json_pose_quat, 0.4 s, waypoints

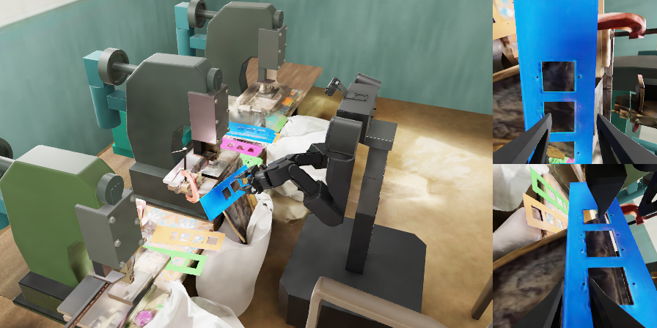R 357 180 148, 63 73 -26, 49 -12 86, 27. L 373 264 213, 89 3 -44, 45 -11 89, 47. Camera -181 1524 1246, 32 -76 -56, -92 -38 0
{"right": {"position": [0.357, 0.180, 0.148], "rotation": [0.075, 0.440, 0.661, 0.604], "gripper": 0.027}, "left": {"position": [0.373, 0.264, 0.213], "rotation": [0.340, 0.628, 0.572, 0.403], "gripper": 0.047}}

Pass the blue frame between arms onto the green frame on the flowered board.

{"right": {"position": [0.351, 0.190, 0.137], "rotation": [0.091, 0.431, 0.660, 0.609], "gripper": 0.000}, "left": {"position": [0.381, 0.254, 0.210], "rotation": [0.343, 0.631, 0.571, 0.398], "gripper": 0.048}}
